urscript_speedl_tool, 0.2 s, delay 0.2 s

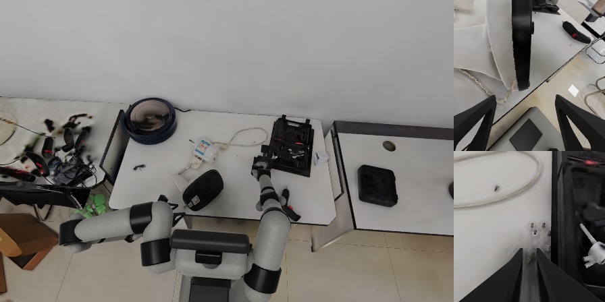R 232 1266 728, 13 62 77, 99 -1 -16, 15. L -201 1180 385, 78 41 46, 61 -37 -70, 67. Camera 1284, 2 85 52, 100 -2 0

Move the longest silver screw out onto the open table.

speedl(in_tool([-0.008, -0.003, -0.001, 0.00, -0.01, 0.00]), a=5) # right
rq_move(212) # right
speedl(in_tool([0.000, 0.000, 0.000, 0.00, 0.00, 0.00]), a=5) # left
rq_move(63) # left
